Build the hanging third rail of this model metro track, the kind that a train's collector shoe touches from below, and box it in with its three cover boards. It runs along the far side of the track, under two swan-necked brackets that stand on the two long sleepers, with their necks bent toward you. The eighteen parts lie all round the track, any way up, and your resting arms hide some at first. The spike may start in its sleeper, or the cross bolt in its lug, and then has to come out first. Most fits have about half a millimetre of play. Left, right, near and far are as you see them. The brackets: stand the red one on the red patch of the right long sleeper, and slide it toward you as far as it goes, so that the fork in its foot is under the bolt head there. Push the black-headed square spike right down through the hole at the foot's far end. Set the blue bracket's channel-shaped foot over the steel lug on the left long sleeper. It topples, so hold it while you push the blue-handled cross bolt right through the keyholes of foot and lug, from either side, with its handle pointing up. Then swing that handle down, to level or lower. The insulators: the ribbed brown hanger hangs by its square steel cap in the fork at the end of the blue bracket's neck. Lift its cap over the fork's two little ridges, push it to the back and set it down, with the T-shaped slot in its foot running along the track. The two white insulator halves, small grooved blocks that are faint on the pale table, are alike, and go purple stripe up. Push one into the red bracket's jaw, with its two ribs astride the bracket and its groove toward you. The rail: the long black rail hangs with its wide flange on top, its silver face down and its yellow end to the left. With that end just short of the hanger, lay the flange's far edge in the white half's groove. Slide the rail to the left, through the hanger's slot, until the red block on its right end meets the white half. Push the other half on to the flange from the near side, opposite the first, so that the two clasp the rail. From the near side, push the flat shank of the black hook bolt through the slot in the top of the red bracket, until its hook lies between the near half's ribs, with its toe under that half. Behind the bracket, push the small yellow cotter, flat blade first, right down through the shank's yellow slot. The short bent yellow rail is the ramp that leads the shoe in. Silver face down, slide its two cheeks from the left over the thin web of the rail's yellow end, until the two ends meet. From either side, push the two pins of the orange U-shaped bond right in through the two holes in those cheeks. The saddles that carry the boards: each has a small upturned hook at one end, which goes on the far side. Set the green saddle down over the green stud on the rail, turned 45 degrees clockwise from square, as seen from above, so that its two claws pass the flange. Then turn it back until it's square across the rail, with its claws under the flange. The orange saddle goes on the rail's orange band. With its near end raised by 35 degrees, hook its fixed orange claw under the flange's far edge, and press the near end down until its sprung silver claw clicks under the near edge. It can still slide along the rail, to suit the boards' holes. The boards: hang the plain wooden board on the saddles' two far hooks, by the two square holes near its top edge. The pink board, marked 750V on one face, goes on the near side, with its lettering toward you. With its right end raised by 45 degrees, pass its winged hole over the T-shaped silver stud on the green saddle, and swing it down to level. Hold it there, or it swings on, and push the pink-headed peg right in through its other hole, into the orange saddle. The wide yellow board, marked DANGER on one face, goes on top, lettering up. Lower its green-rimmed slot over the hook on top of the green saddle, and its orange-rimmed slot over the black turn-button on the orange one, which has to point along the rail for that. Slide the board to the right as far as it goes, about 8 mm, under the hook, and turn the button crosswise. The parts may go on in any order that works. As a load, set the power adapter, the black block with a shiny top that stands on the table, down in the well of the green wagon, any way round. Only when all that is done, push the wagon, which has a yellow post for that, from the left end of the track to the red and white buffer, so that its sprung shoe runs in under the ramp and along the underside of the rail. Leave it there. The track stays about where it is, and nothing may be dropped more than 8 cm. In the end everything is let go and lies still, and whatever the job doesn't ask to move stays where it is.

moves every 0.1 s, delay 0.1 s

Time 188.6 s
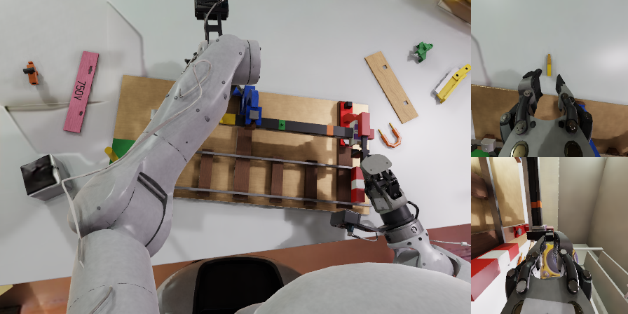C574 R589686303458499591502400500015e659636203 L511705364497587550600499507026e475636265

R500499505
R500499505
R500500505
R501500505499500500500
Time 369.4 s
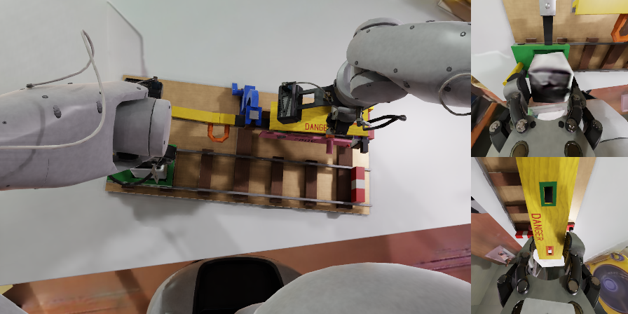C574 R566679318508600501507498600057e594555279 L477687298501600507600499491074e432568261

R493509499e503510506
R495505499e505508505
R497502499
hold
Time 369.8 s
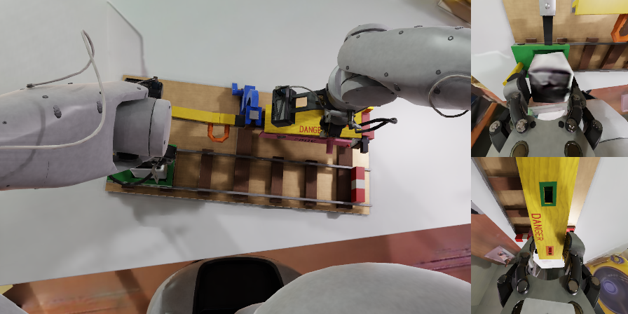C574 R565681318508600501507498600057e594557281 L478687298501600507600499491074e432569261

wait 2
R497501500 L500503500
R496502500 L499507500
R497502499 L499506499
R497502499 L500505499
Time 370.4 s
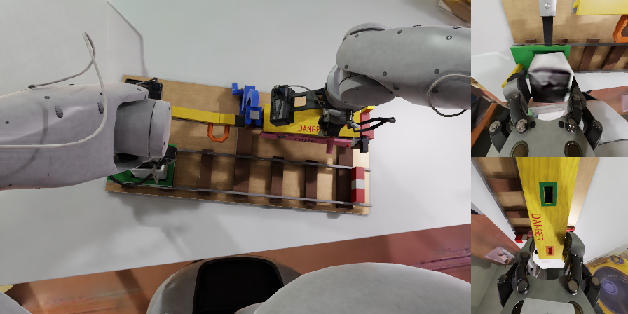C574 R564682318508600501507498600057e594558281 L477688298502600507600499491074e432569261

R496502499 L500506500
R496502499e503505503 L500507500
R496502499e505505504 L500506500
R496502500 L500505499
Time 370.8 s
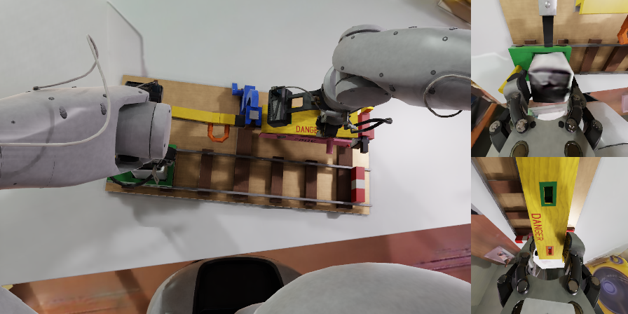C574 R563682318508600501506498600057e594559282 L477691298501600507600499491074e432571262

R498501500 L500504499
L500503500
hold
L499502499
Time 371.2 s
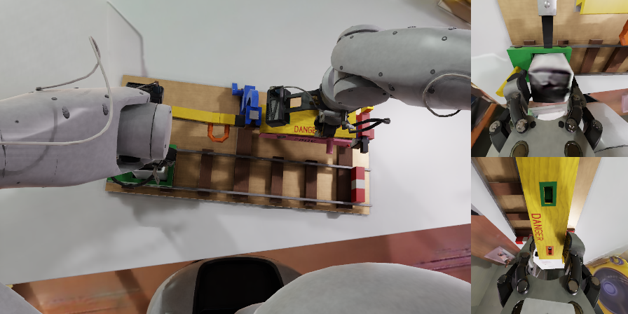C574 R563683318508600501507498600057e595559282 L478691299501600507600499491074e433571263

L499502499
L499502499
L499501498
L499502498
L499502498
L499501498
L499501499
L499501499
L499501498
L499501498
L499501499
L499501499500500500517
L499500499500500500517
R498500500 L499496498499499500514
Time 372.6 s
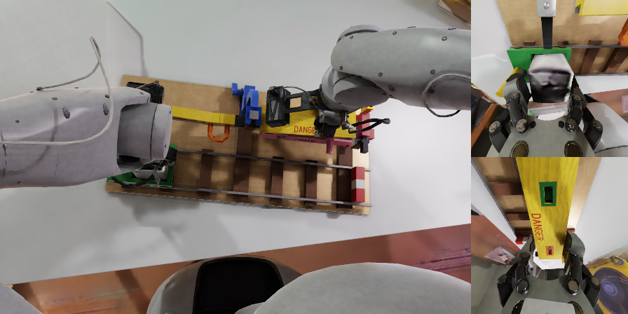C574 R563683318508600501507498600057e595559282 L478692299502600507600499491081e433571263

R497500499 L499490499
R497500500 L499482501
L500477501
R499501500 L498475501501500500491
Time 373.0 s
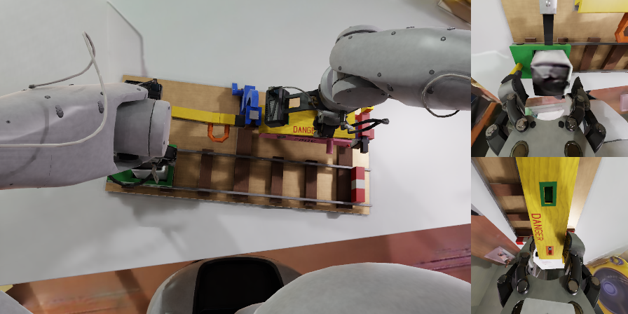C574 R562683318508600501507498600057e595560282 L477687298502600506600499492089e431569261

R499502499e504504502 L495475501501500500491
R499502500e504504503 L484479502500500500469
R500502500 L475482503500500500473
L467489504501499501460
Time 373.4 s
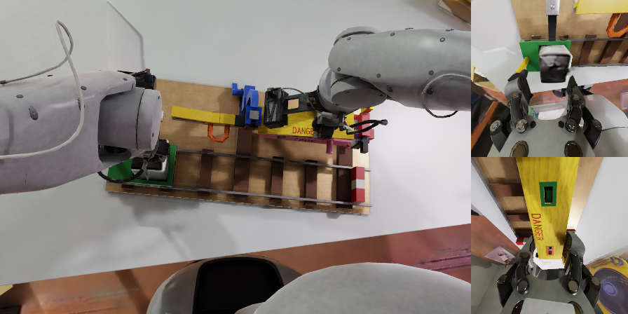C574 R562683318508600501506498600057e596561283 L473679298502600506600499491065e428564255

L464494505501499501472
L472497502500499500485
L476499502500499500476
L477500502500499500478
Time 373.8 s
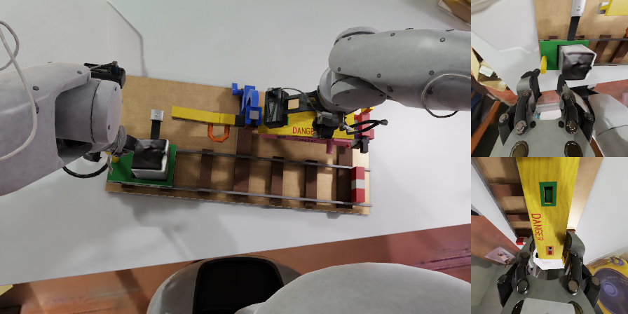C574 R562684318508600501506498600057e596561283 L460677299502600506600499491022e424563247

L478501502501499500487
L485501502
L489502501500499500492
L490503501500500500492
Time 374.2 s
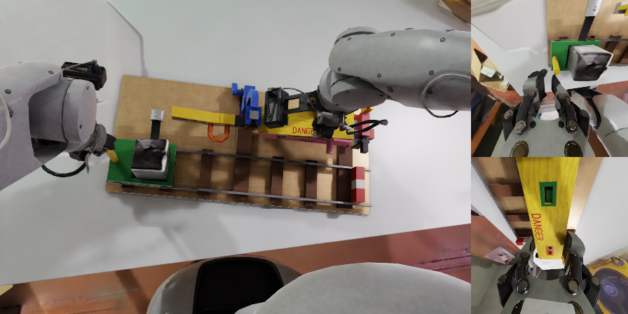C574 R562684318508600501506498600057e596561283 L454678300502600507600499491001e422564244

L491503501
L493503500
L494503499
L495504499
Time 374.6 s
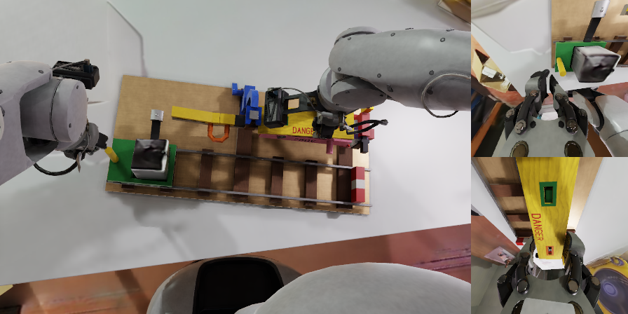C574 R562684318508600501506498600057e596561283 L451679300502600507600499491000e422564244

L496505500
L497506500
L498503500
hold
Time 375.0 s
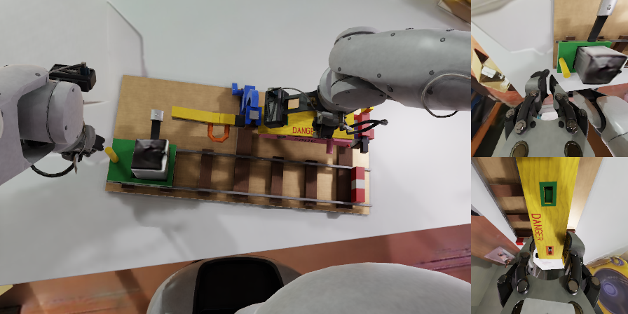C574 R562684318508600501506498600057e596561283 L450681300502600507600499491000e422565244

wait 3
R501500500
R501501500
R501502500
R500503500500500502490
R500504500500500504490
